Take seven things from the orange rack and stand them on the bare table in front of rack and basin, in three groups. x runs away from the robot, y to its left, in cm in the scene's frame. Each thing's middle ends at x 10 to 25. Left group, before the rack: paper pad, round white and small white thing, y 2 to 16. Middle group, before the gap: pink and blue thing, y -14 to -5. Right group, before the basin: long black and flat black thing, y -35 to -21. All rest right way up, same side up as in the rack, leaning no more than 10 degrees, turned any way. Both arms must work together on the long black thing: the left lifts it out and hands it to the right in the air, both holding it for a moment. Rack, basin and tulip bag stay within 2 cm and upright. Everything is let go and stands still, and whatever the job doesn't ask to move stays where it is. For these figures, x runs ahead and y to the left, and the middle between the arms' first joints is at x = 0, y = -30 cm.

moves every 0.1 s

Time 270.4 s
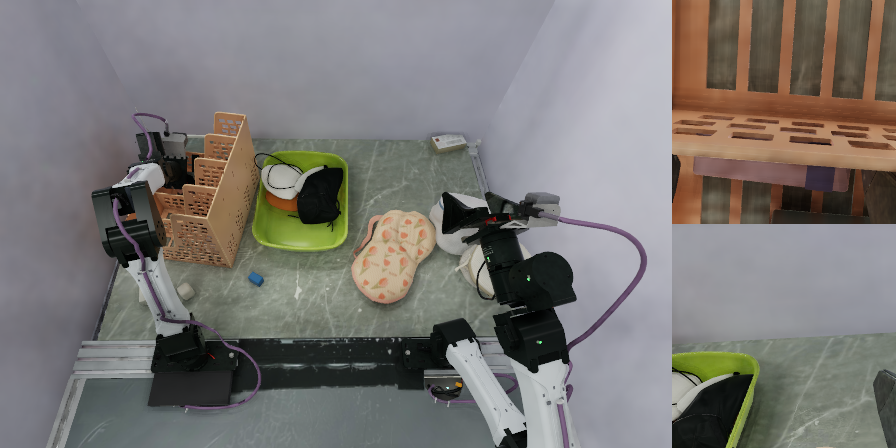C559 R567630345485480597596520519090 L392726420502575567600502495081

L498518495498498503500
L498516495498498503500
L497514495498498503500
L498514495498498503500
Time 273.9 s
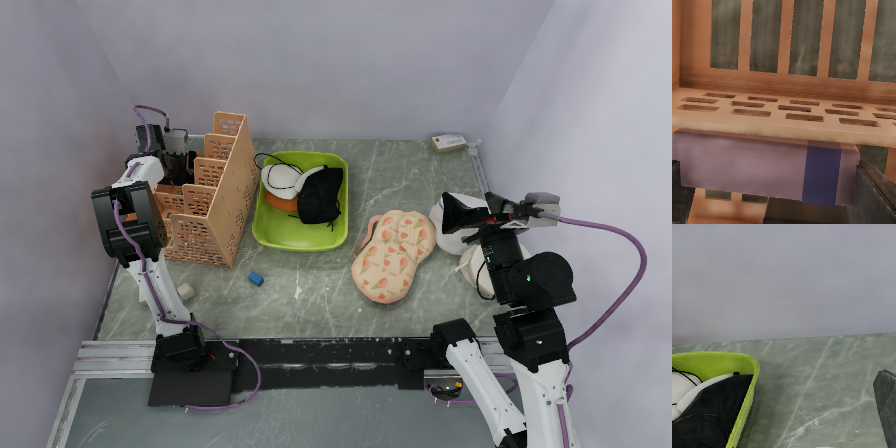C559 R567630345485480597596520519090 L392718419499578563600505496065

L497444498504500501500
L498471494
L499491494
L500498496
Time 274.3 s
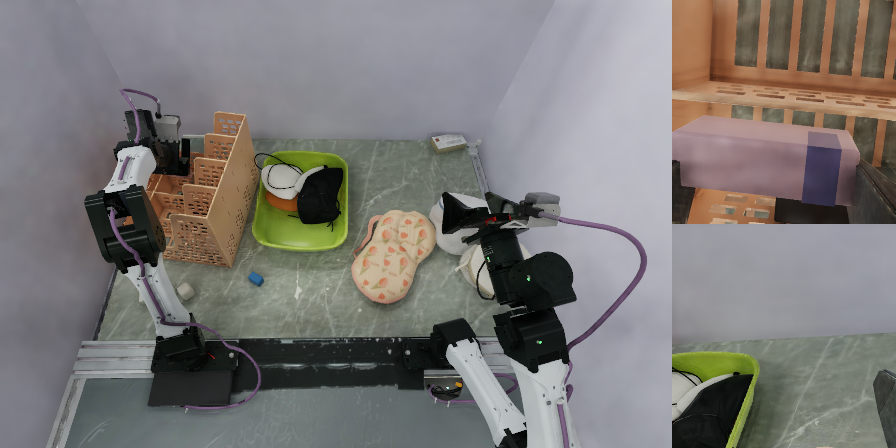C559 R567630345485480597596520519090 L392709418498577564600505497065

L500496500
L499494502
L499494502
L499495502
L500495502
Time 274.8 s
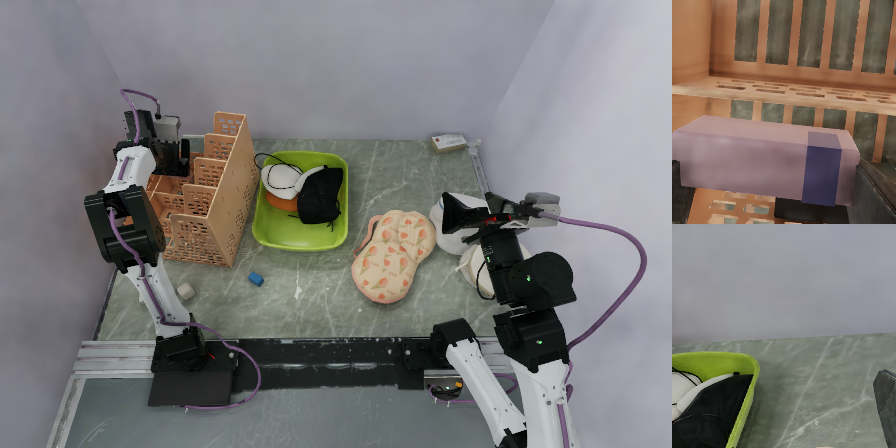C559 R567630345485480597596520519090 L391709417498578563600505497065

L500495502
L501496502
L501498502
hold
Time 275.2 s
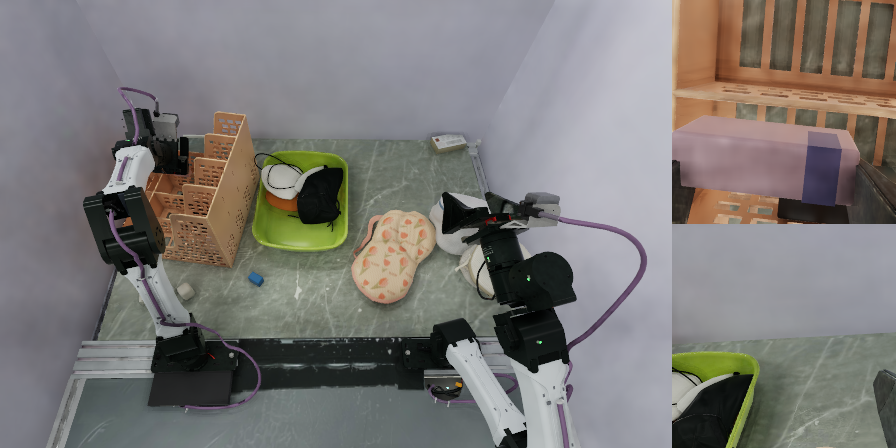C559 R567630345485480597596520519090 L391707418498576565600506497065

L501503500
L501503500
L501503500
L501502500
hold
L501502500
L500502500
L500502500
L499496494
L498489489498501500500
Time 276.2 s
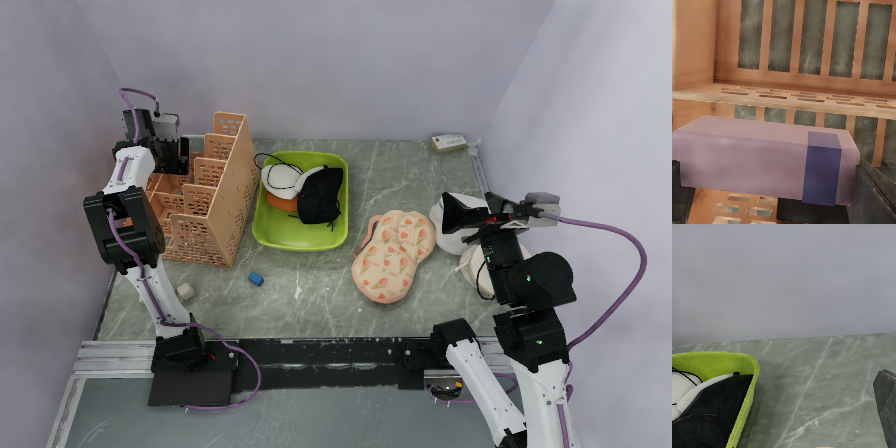C559 R567630345485480597596520519090 L391707418498576565600505496065

L496483476498502501500
L494476463497503501500
L495478465498503501500
L496481462497503501500
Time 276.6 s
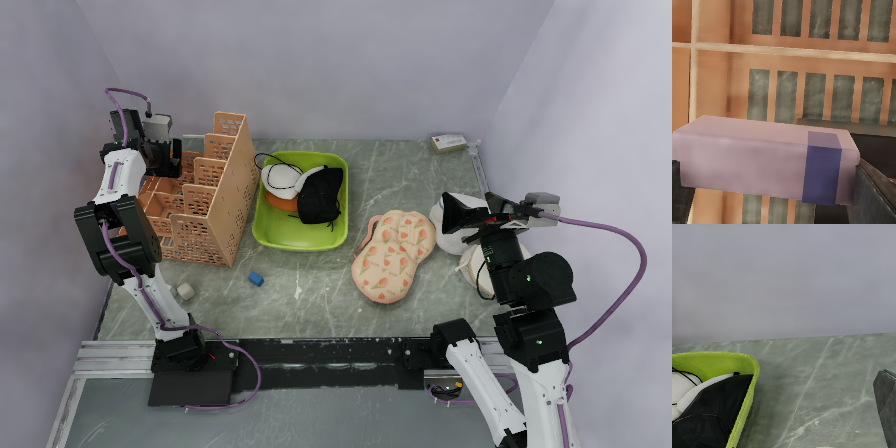C559 R567630345485480597596520519090 L389700410498575566600507495065

L498489459496504501500
L500495451494505501500
L500497461495504500500
L499493462496504501500
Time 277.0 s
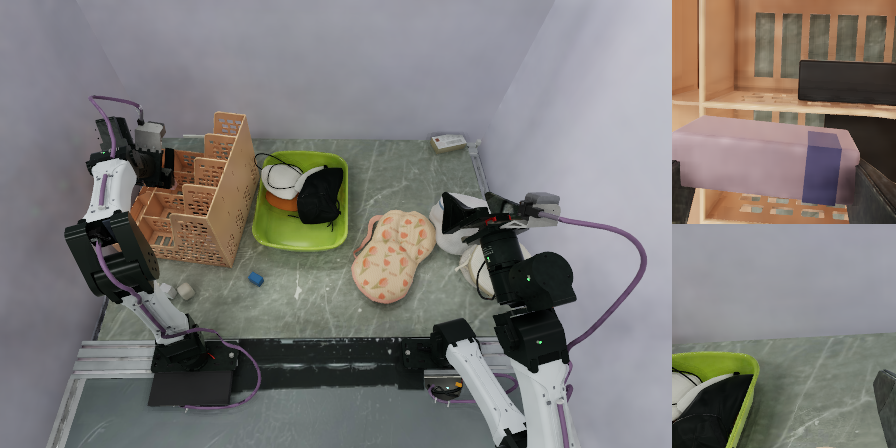C559 R567630345485480597596520519090 L388696399499576565599509491065

L500493461497504501500
L500496452495504501500
L500496461496503501500
L500493462497503501500
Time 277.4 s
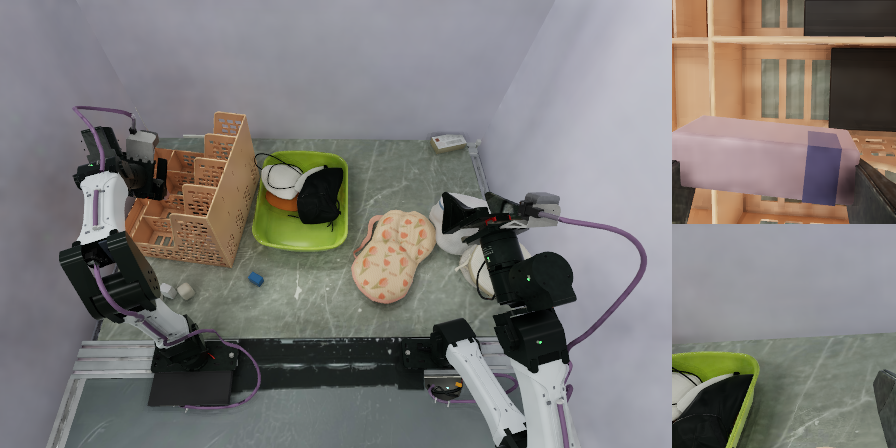C559 R567630345485480597596520519090 L387693388498576565599512489065

L501496460497503502500
L501498451496503502500
L501498461496502501500
L502496462497503502500
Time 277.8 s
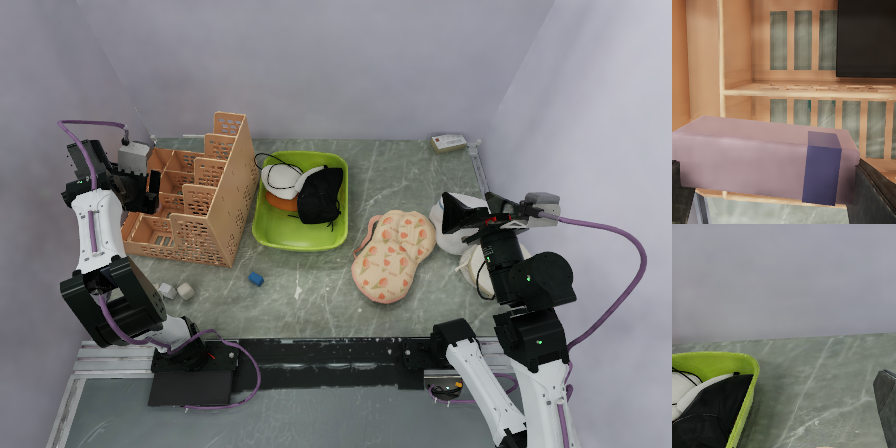C559 R567630345485480597596520519090 L386689377495575566598516488065

L504498461497503502500
L505501451496502502500
L505500461496502501500
L510499462497503502500
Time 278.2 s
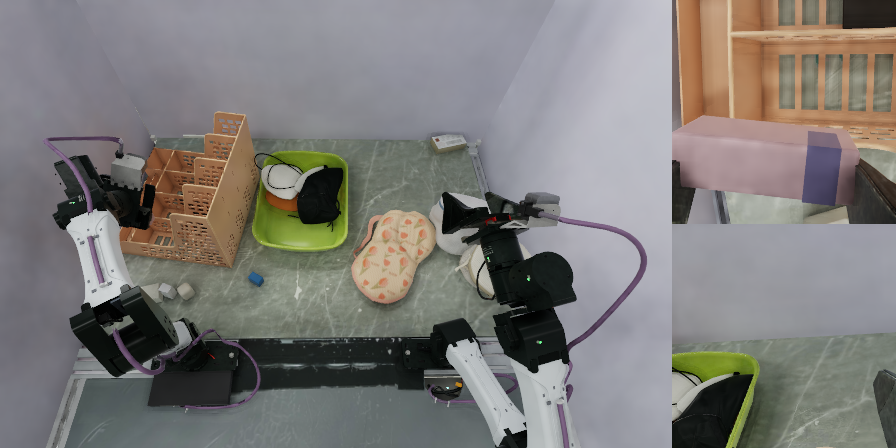C559 R567630345485480597596520519090 L386686366492574567597521488064

L514504462496503502500
L518508454495503502500
L514505463495502501500
L519507467494503501500
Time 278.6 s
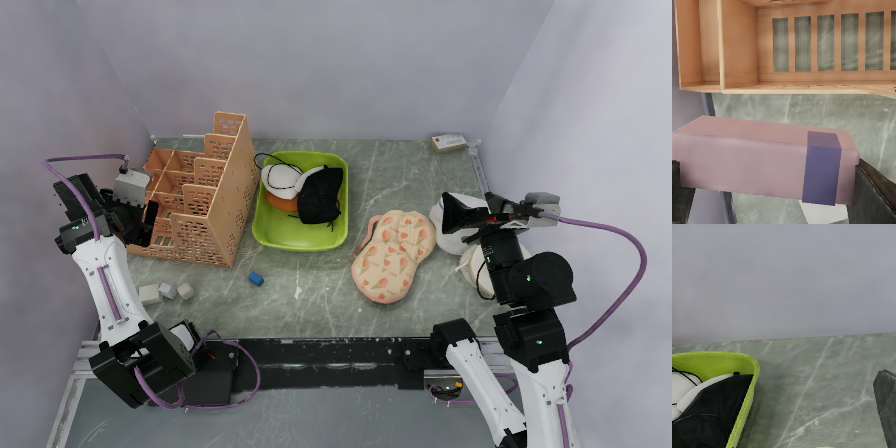C559 R567630345485480597596520519090 L390684354489572568595527486064

L526514469492504500500
L533521464490505500500
L527516470491504500500
L526517472491503500500
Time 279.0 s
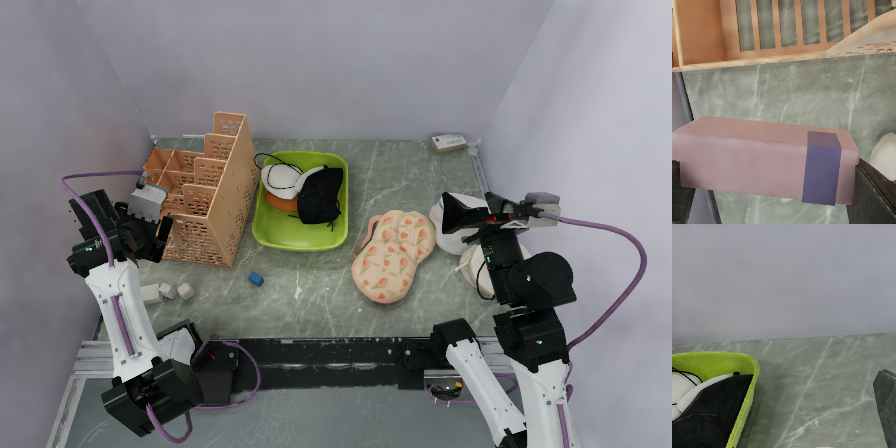C559 R567630345485480597596520519090 L399685347492572569593530480064

L527521473490503499500
L535527471488505498500
L526523475489502497500
L526520475490501497500
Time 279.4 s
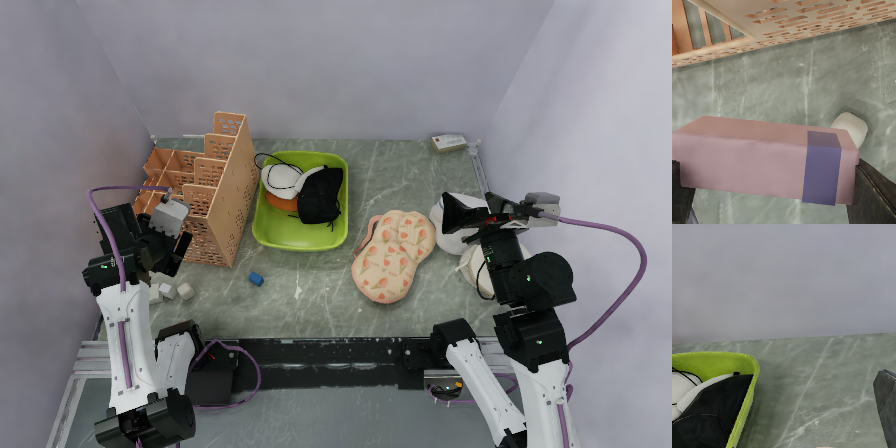C559 R567630345485480597596520519090 L409689342498574567591530470064

L527521476490501496500
L534527474489503495500
L525522477490500495500
L523522478490498495500
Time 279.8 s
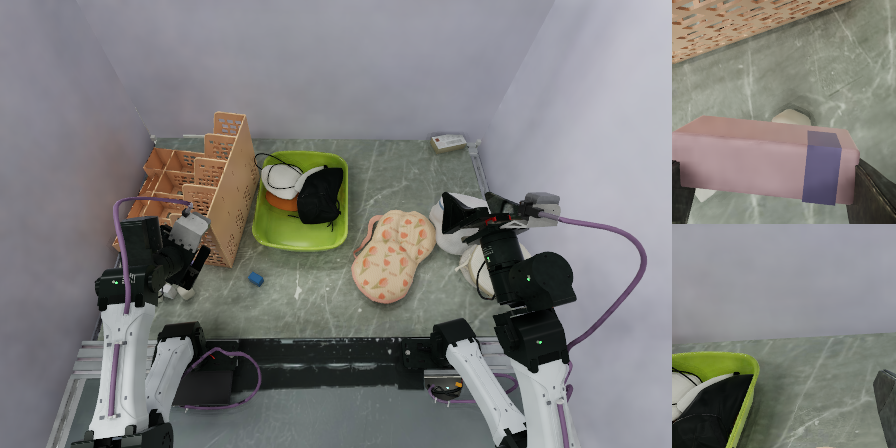C559 R567630345485480597596520519090 L419693337507576565588526460064

L524523479490498494500
L532528478490501493500
L523522481491499495500
L520524486492496495500
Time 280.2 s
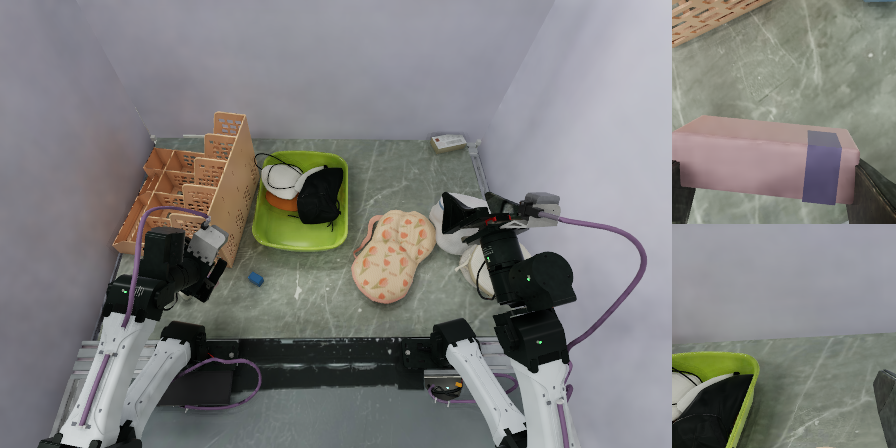C559 R567630345485480597596520519090 L430699332518578560586518451064

L520527490493494496500
L526533492494495495500
L519523497497494496500
L517521503500490496500
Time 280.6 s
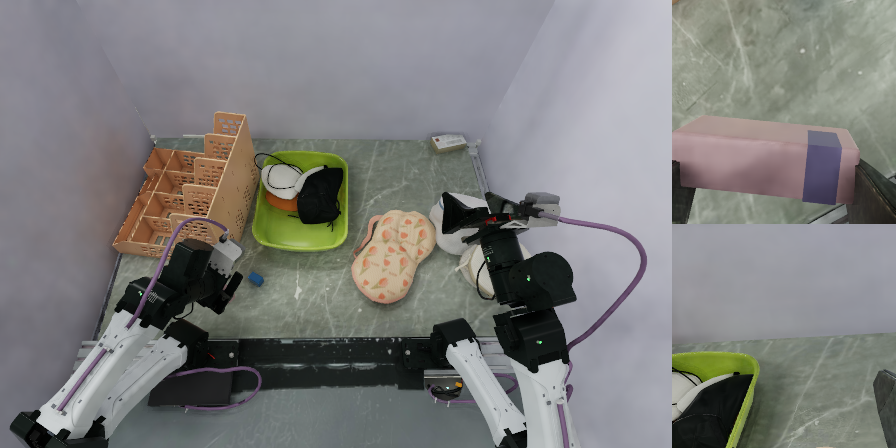C559 R567630345485480597596520519090 L439708328524581554584511446064

L518523507502488496500
L524531506503490496500
L522534506503490496500
L517531509505487495500
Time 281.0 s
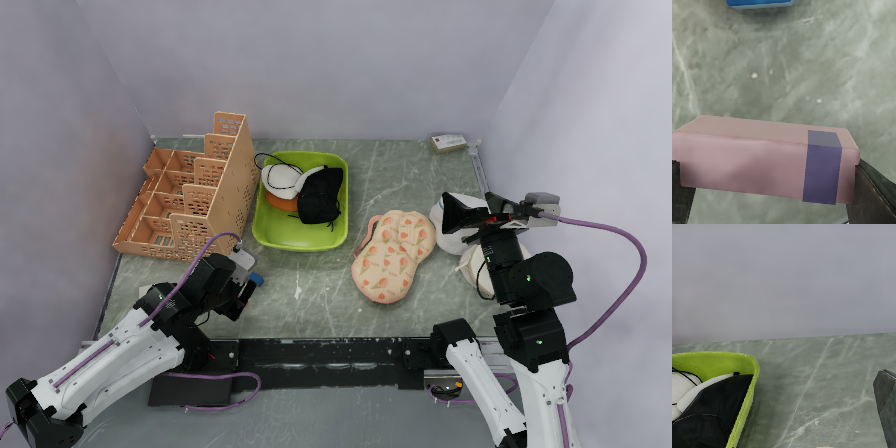C559 R567630345485480597596520519090 L446719326527580554584508446064

L512524511505487496500
L507520512504488497500
L504517512504490499500
L500516511503492500500
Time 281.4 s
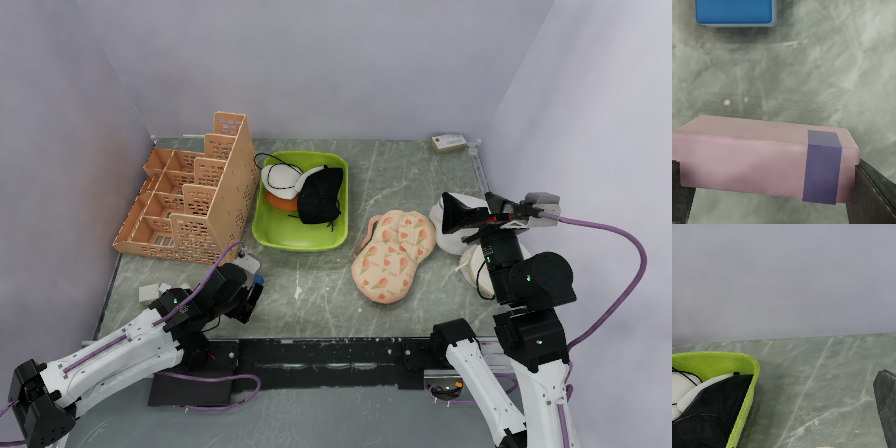C559 R567630345485480597596520519090 L449726328527578557587506451064

L499512508502494501500
L499509507502495501500
L499508507502495501500
L497511505501495502500
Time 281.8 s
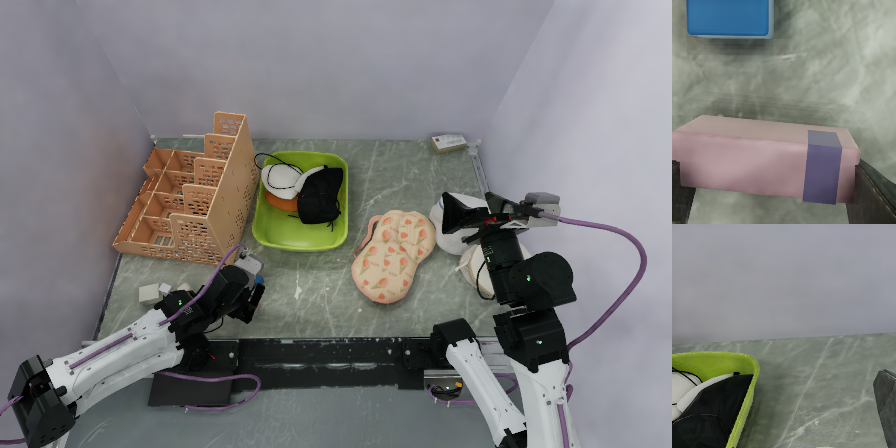C559 R567630345485480597596520519090 L450729329527577558588505452064

L496512505501495502500
L496511505501495502500
L496511505501495502500
L496508504501495503500
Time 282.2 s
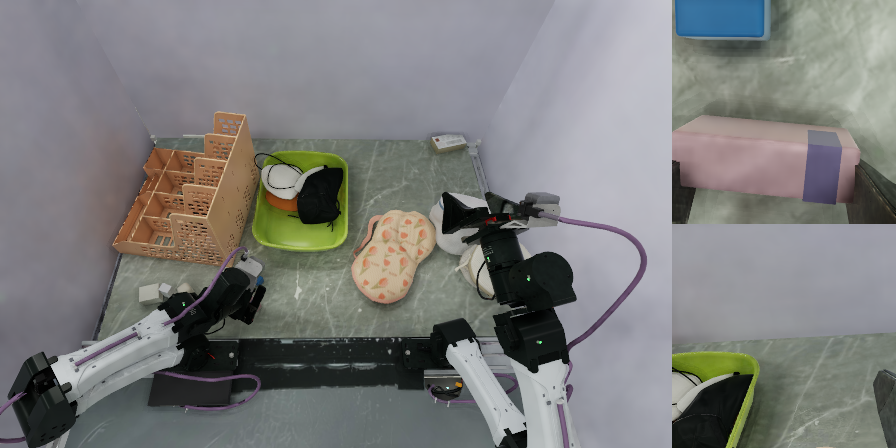C559 R567630345485480597596520519090 L450732329528576558588505452064

L496505504500495503500
L495503504500495503500
L494503503500495503500
L494502503500496503500
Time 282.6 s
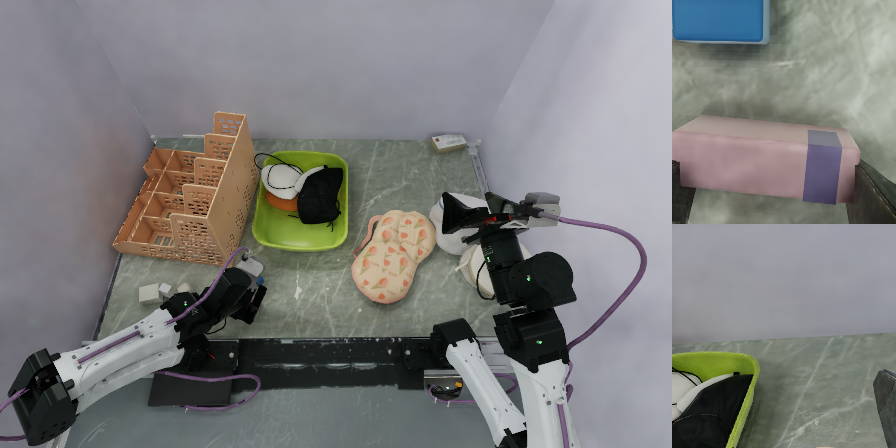C559 R567630345485480597596520519090 L451732329527576559588505453064

L494502502500496503500
L495502502500496503500
L495502501500497502500
L496501501
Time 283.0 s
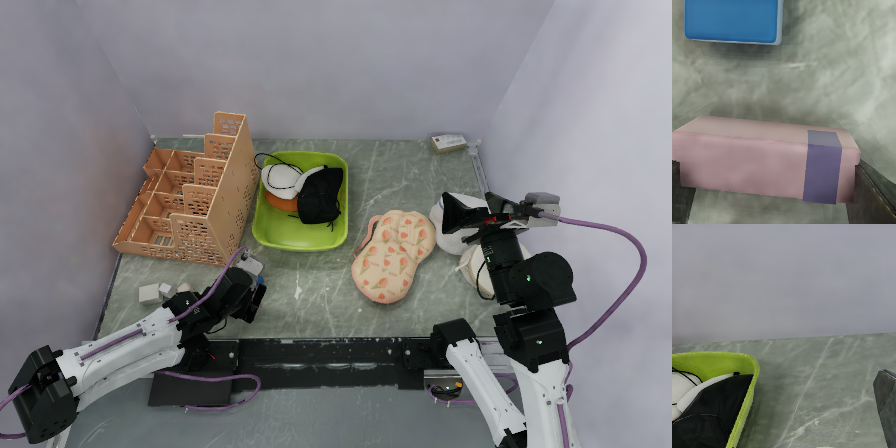C559 R567630345485480597596520519090 L450733330524577559589506456064

L497500500
hold
hold
hold
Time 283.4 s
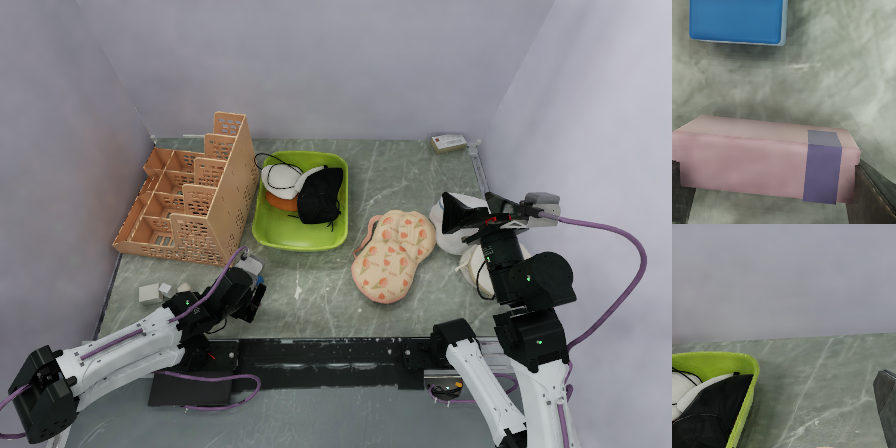C559 R567630345485480597596520519090 L450733330524577560590507456064

L499500499500500501526
L499500499500500501526
L499500499500500500520
hold
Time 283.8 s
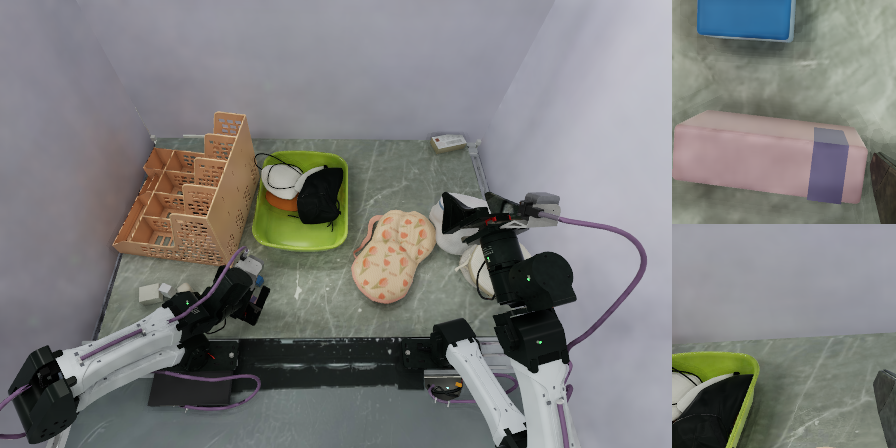C559 R567630345485480597596520519090 L449733330522577560590508457089

hold
L502501499
L501501499
L502492499
L502483499
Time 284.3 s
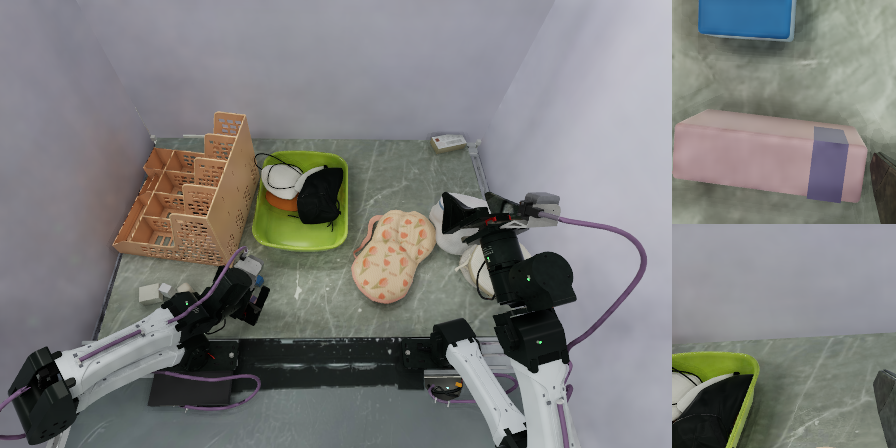C559 R567630345485480597596520519090 L448733330522577560590508457089

L501467500500500500500
L501451502502499499500
L485442505504492501492
L466443506505486505492
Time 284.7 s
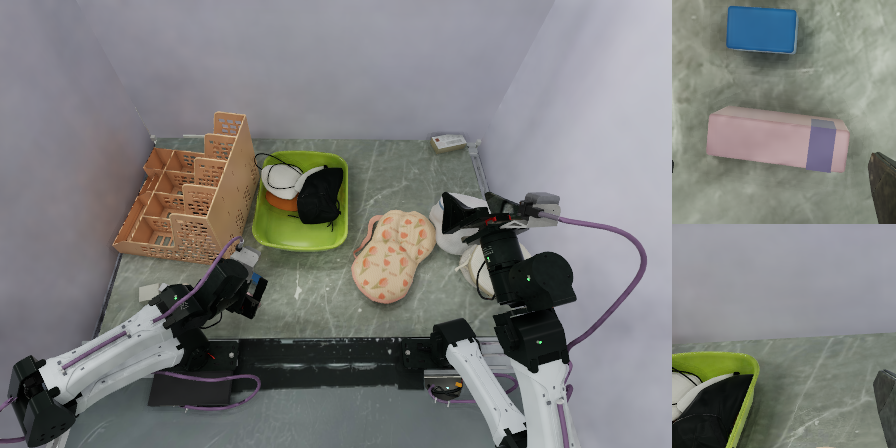C559 R567630345485480597596520519090 L449719331523574563591507459085

L447449507505480508477
L436453509504477510483
L433456509502478510472
L436457510501482510483
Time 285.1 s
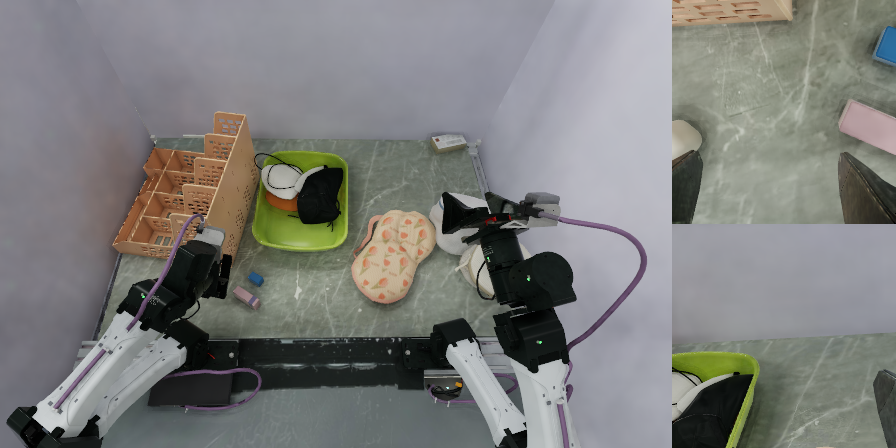C559 R567630345485480597596520519090 L429704335498571570599513489055

L447463510500488507472
L459470510499495505483
L468476512498499504488
L470478515499501502482
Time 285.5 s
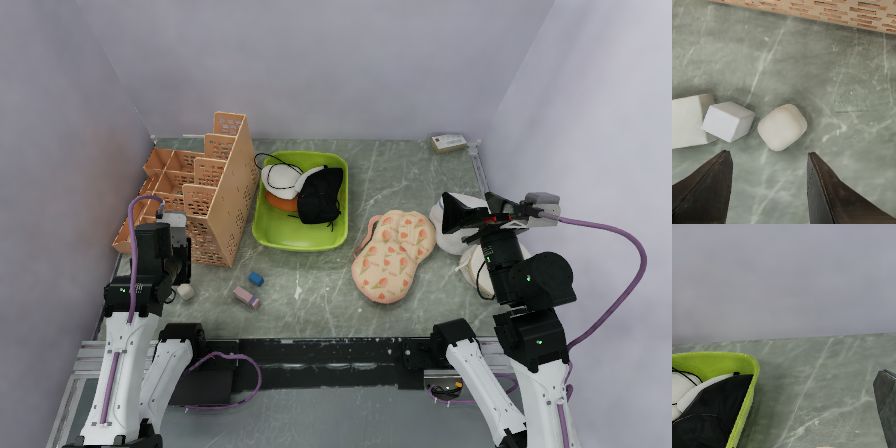C559 R567630345485480597596520519090 L414696336481572567598518509033

L470477518501501500483
L467476521502500499488
L478478521504503499500
L479476528507505498484
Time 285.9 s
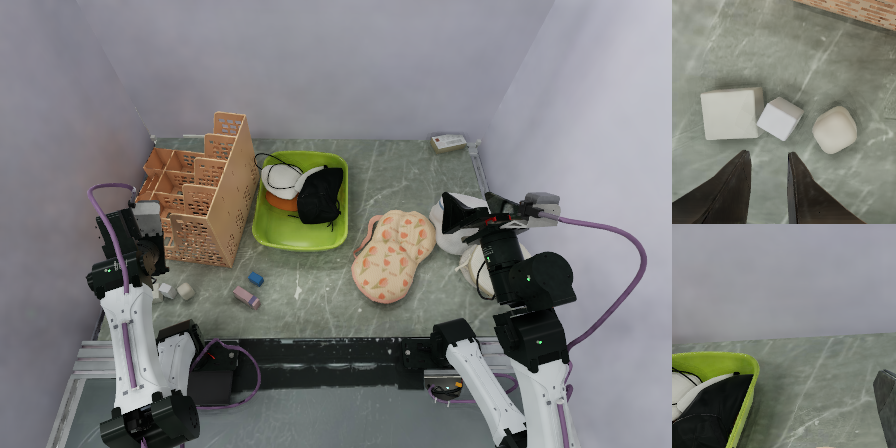C559 R567630345485480597596520519090 L402693338476576560597517517012

L477475532509506497484
L470471537511504496492
L476474533511505498500
L480475538512508497500
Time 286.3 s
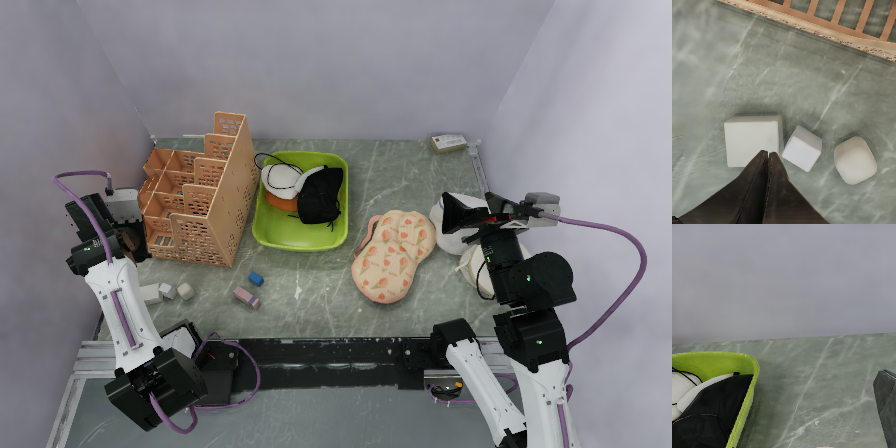C559 R567630345485480597596520519090 L393691344479577560597510520000

L482475542513510496500
L476470548516509495500
L480473541515508497500
L485480543514510495500
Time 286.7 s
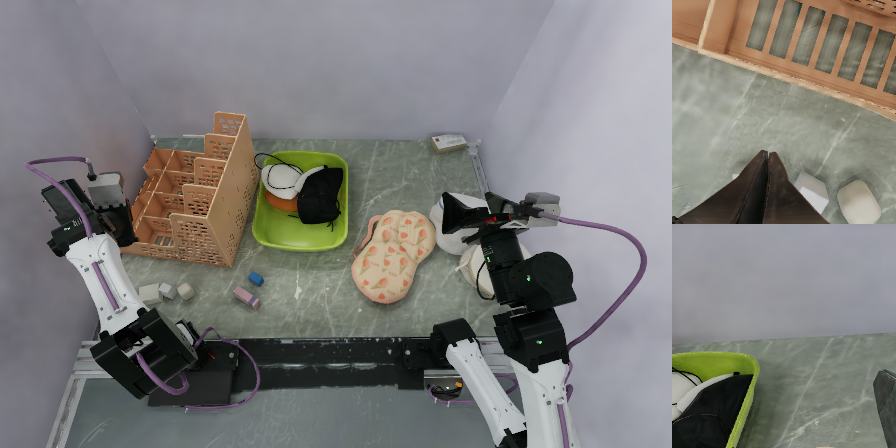C559 R567630345485480597596520519090 L386688353487575565598501519000

L490482546515511494500
L487482556516512492500
L490484546514510494500
L496490545513510492500
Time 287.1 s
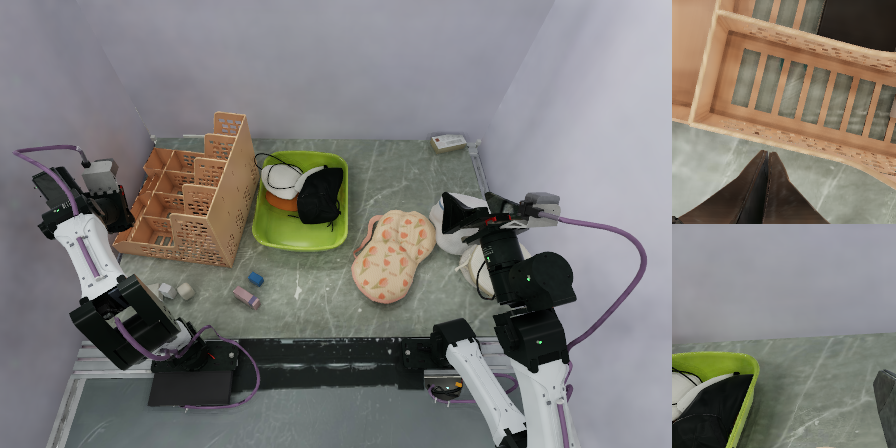C559 R567630345485480597596520519090 L383690364498572570599492512000

L502492545512510490500
L505497552512510487500
L505496543510508490500
L512500540510508489500
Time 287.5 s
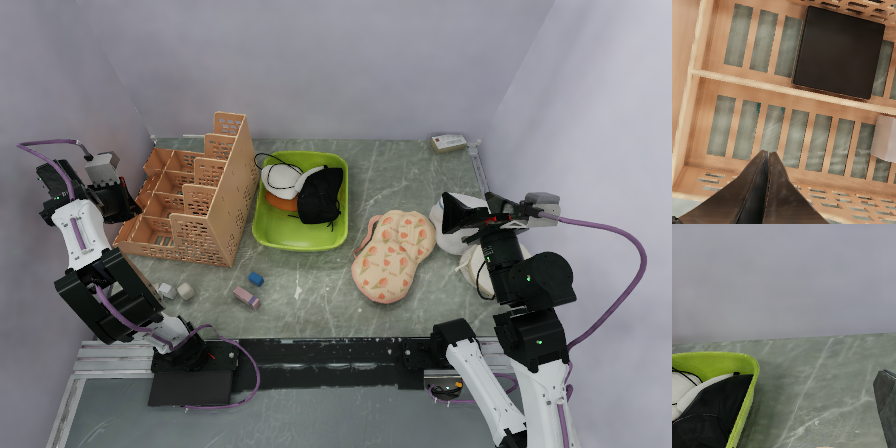C559 R567630345485480597596520519090 L383695374509570571598480507000

L516500540509508489500
L519505545509509487500
L516503538508508489500
L518504534507507489500
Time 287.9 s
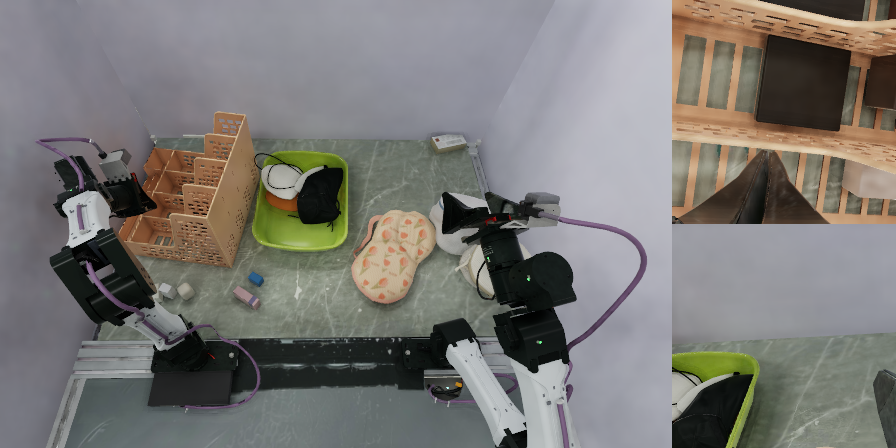C559 R567630345485480597596520519090 L387701382520569570595470503000

L520503533507507489500
L521504533506507489500
L526510532505507488500
L527511530504507488500
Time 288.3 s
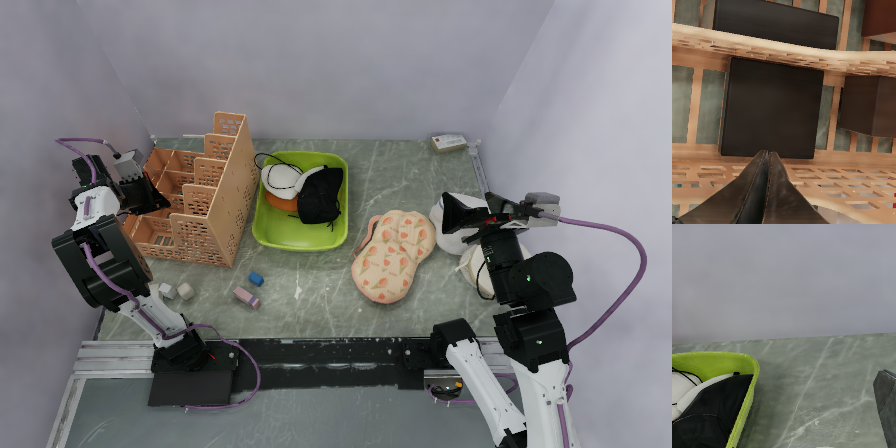C559 R567630345485480597596520519090 L393709389530567568591459500000

L520502525506506491500
L521504522505506491500
L519504519505505491500
L520505519505505491500
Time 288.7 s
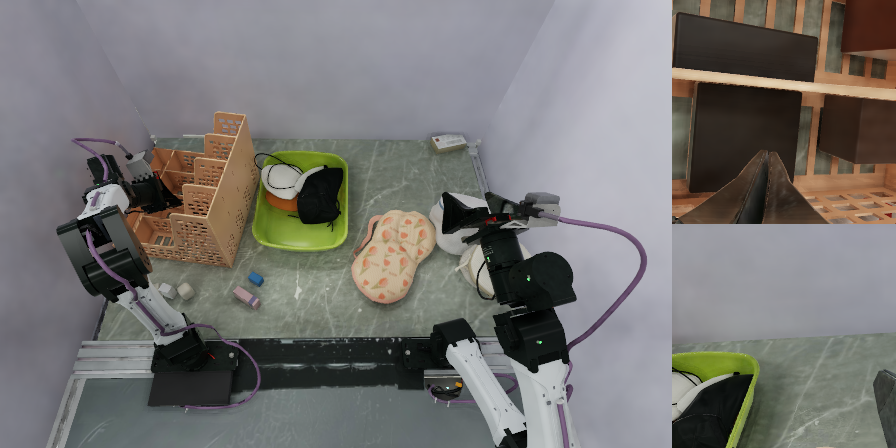C559 R567630345485480597596520519090 L398713393536566566588453499000

L518503515504505493500
L517503512504504494500
L515502509504504494500
L515503508504504494500
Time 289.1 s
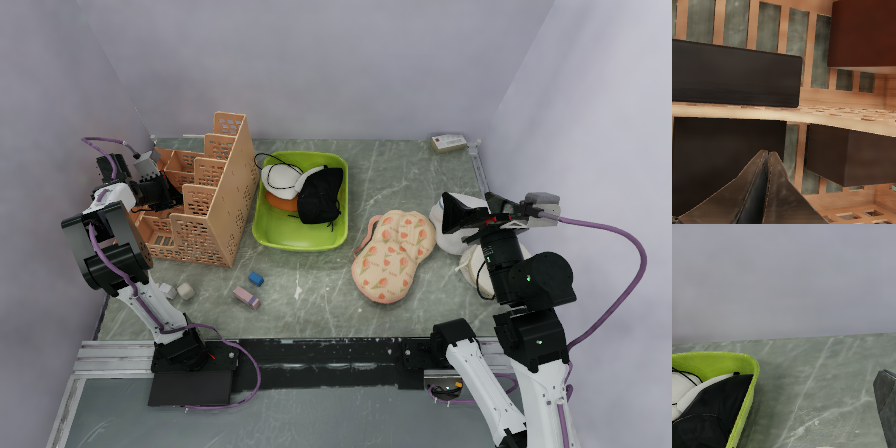C559 R567630345485480597596520519090 L401716396538565566587451498000

L515506505503504494500
L515507503502504494500
L515505503503504494500
L514505504503504495500
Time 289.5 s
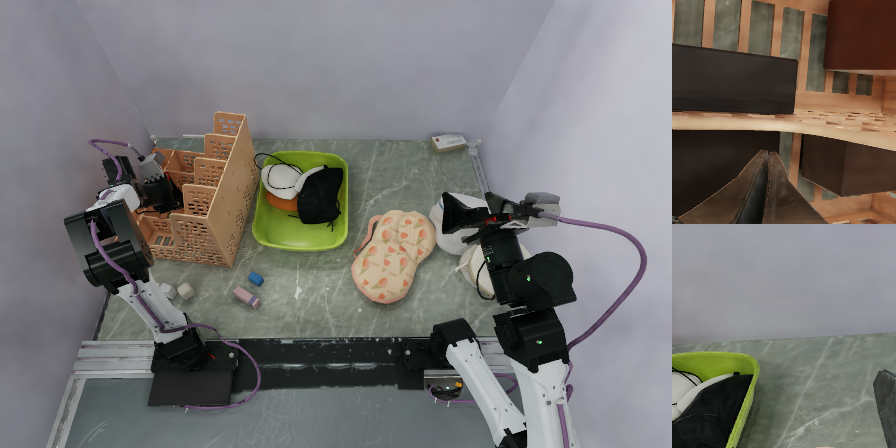C559 R567630345485480597596520519090 L403718396540565565586449498000

L514505504503504495500
L512503504503504495500
L510501503503504495500
L509499503503504496500
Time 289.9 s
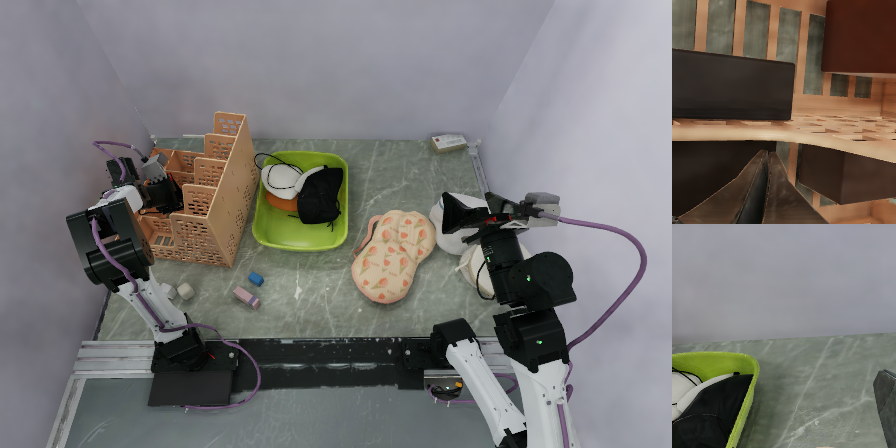C559 R567630345485480597596520519090 L404720397540564565585448498000

L509498502503504496500
L509498502503504496500
L508498502503504496500
L508498502503503496500
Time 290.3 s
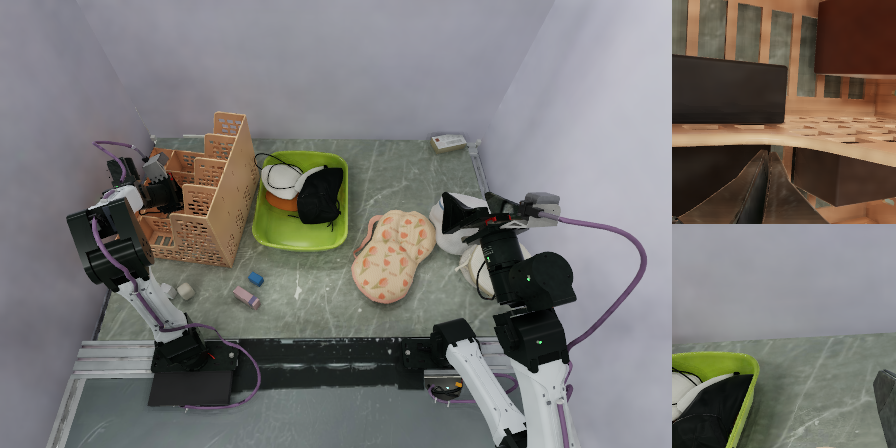C559 R567630345485480597596520519090 L405719397543563565585447496000

L506499501502503497500
L504499500
hold
hold
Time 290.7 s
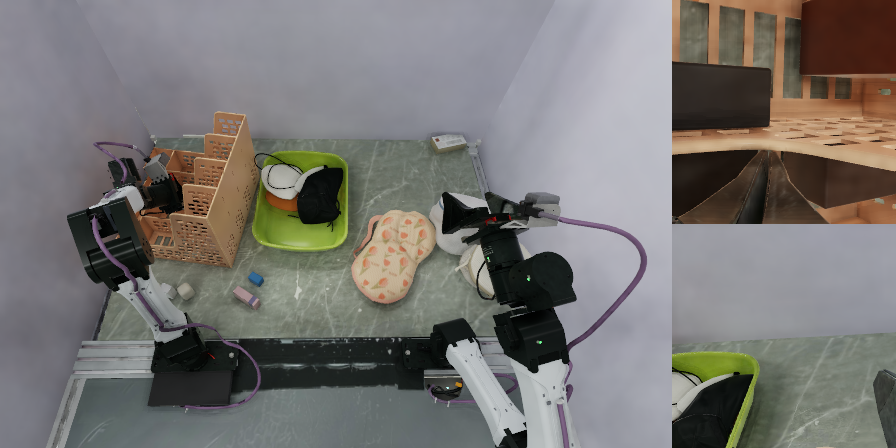C559 R567630345485480597596520519090 L407719398546561565583444494000

hold
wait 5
L503508499
L508516498
L513523497
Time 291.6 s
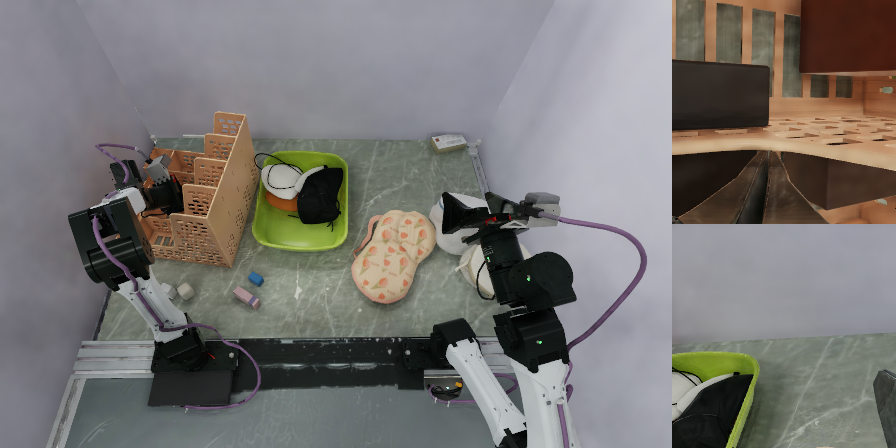C559 R567630345485480597596520519090 L408721397546560565583444493000

L516527498
L514526501501499500500
L511525503
L505521502
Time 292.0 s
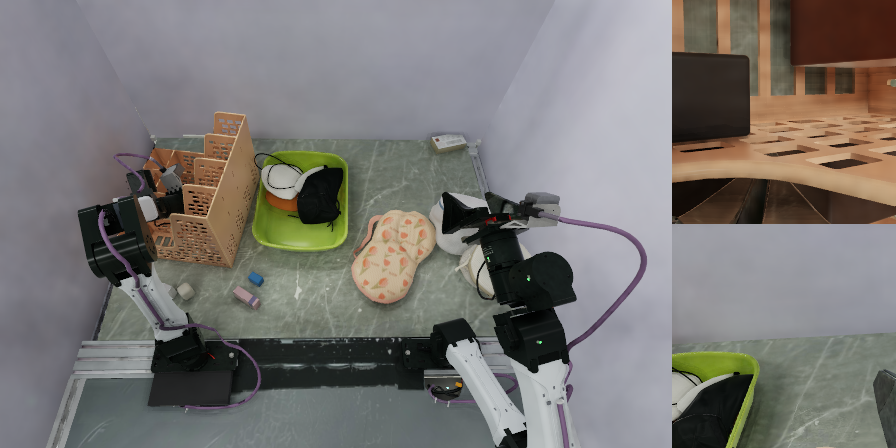C559 R567630345485480597596520519090 L415729396549559564582443490000

L502517501500497501500
L499512501500497501500
L498510501500497502500
L498508501499497502500
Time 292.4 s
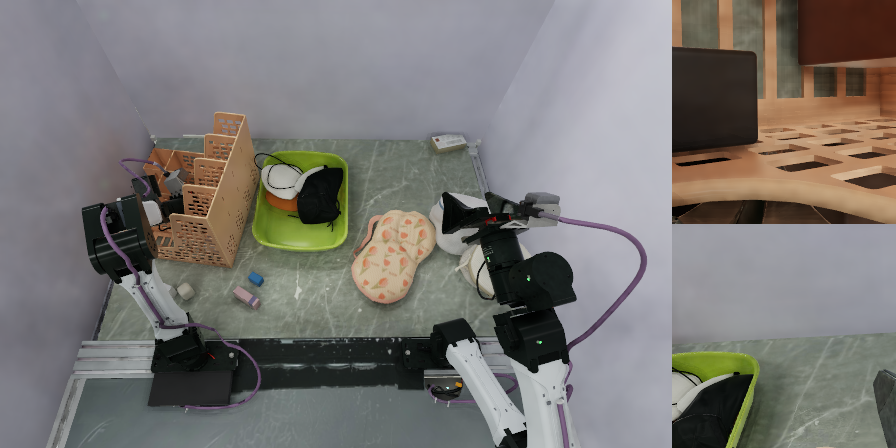C559 R567630345485480597596520519090 L416732396549558565582443489000

L498506500499497502500
L497505500498497501500
L497504500498497501500
L493504501498497503500
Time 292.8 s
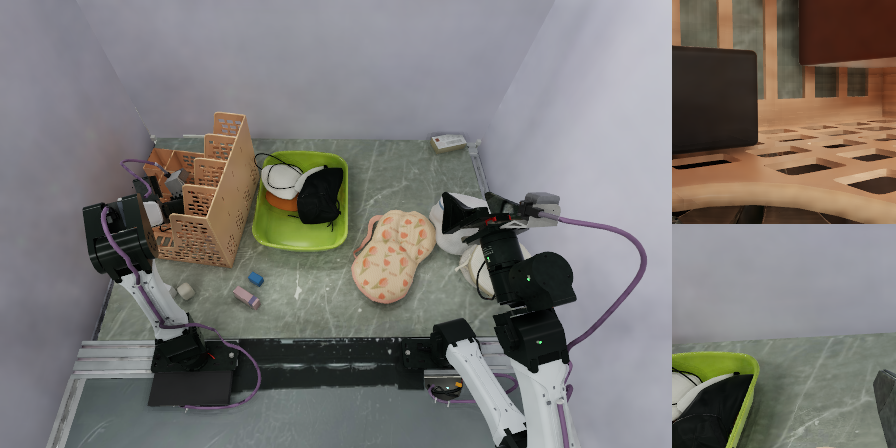C559 R567630345485480597596520519090 L416733396549559565582443490000

L490504501498498505500
L487504502498499506500
L485504502498499507500
L482504502497500512500
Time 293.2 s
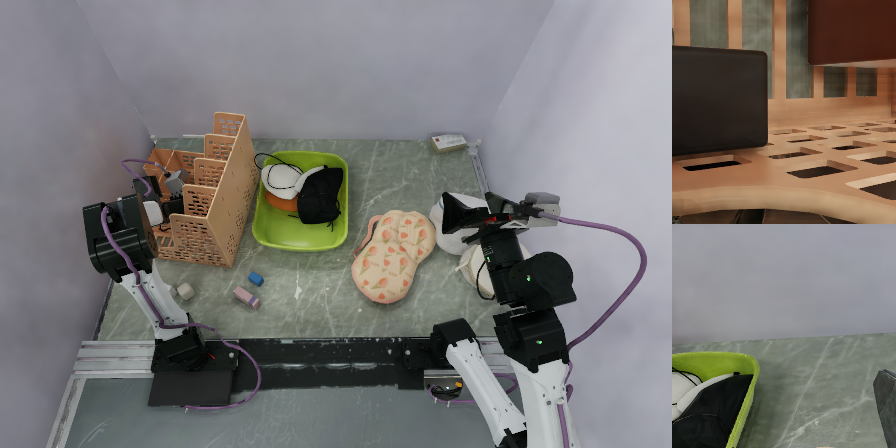C559 R567630345485480597596520519090 L415734396547560564583445490000

L478503502497501516500
L480503501497501514500
L480502501497501515500
L481501500497501514500
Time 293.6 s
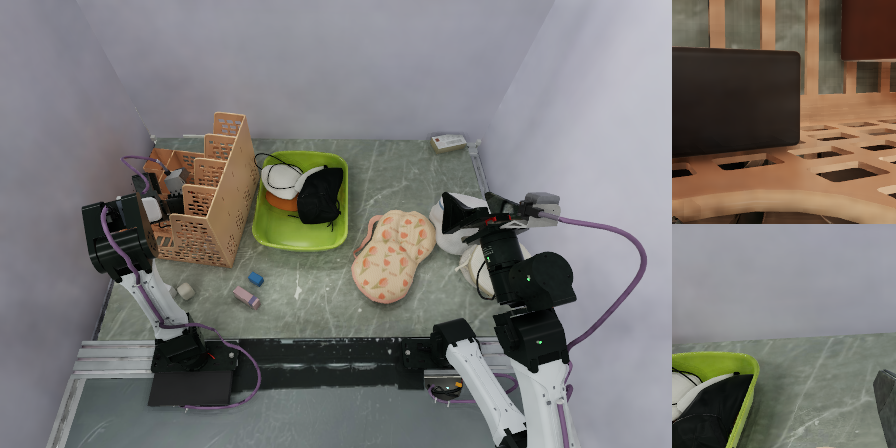C559 R567630345485480597596520519090 L411735396542566562588454490000

L480500501498502515500
L479499501498502515500
L480500500498502515500
L480500500497501515500
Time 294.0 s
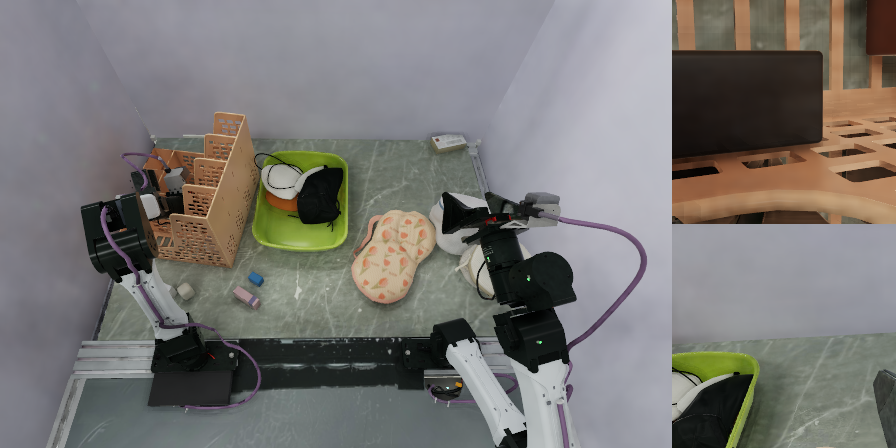C559 R567630345485480597596520519090 L409735396538570561591461488000

L481499500498501514500
L482499500498500512500
L484499500498499510500
L485499500498499509500
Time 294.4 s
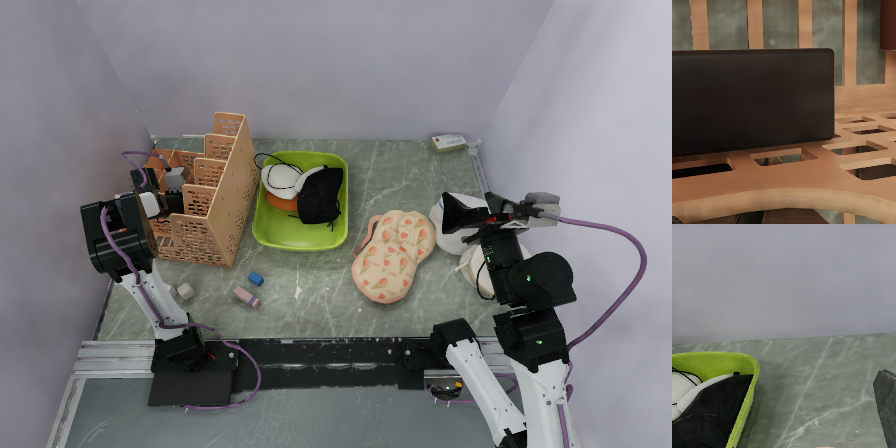C559 R567630345485480597596520519090 L407735396536572560592464487000

L486499500499498509500
L487499500499499508500
L487499500499498508500
L488499500499498507500
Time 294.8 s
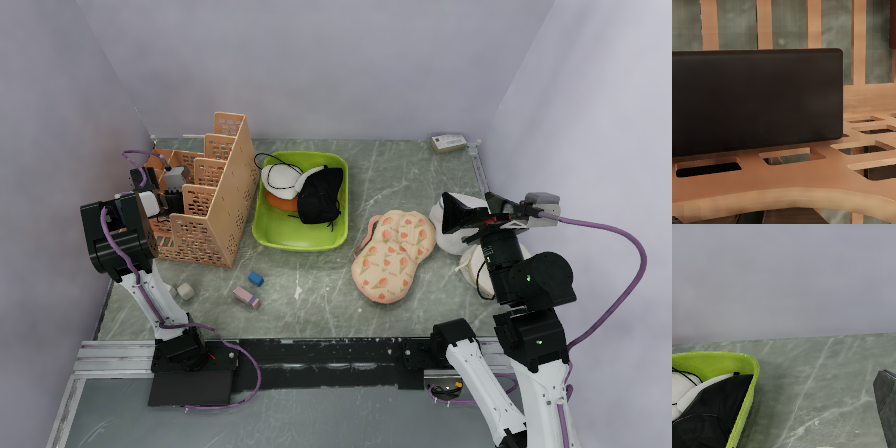C559 R567630345485480597596520519090 L406735396534573560594467487000

L491499500499498506500
L495499499499499503500
L498499498
hold
